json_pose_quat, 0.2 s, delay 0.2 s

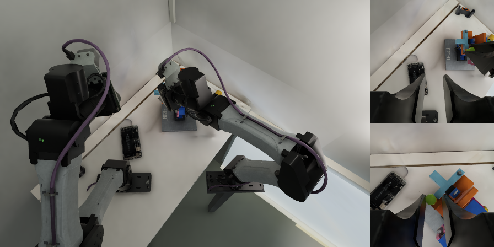R 252 51 201, 60 69 -41, 75 -66 -1, 24. L 164 182 325, 85 -9 -51, 0 -99 17, 26. Camera -192 -8 837, 47 -2 -88, -2 -100 1
{"right": {"position": [0.252, 0.051, 0.201], "rotation": [0.228, -0.764, -0.346, -0.496], "gripper": 0.024}, "left": {"position": [0.164, 0.182, 0.325], "rotation": [0.074, 0.869, 0.043, 0.487], "gripper": 0.026}}

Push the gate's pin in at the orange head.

{"right": {"position": [0.254, 0.053, 0.206], "rotation": [0.232, -0.757, -0.345, -0.504], "gripper": 0.025}, "left": {"rotation": [0.074, 0.869, 0.043, 0.488], "gripper": 0.027}}
